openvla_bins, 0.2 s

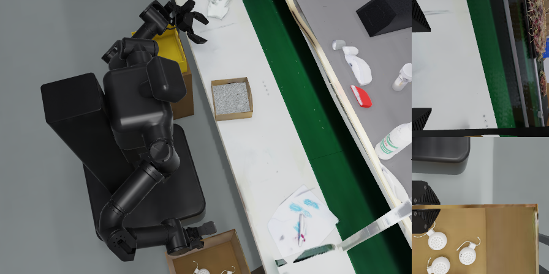R -25 475 1768, 24 30 92, 31 88 -37, 5. L 17 -514 1944, 79 29 54, -7 92 -39, 108. Camera 1721, 0 -38 -92

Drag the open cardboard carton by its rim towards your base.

125 119 129 128 128 128 0 128 128 128 128 128 128 255
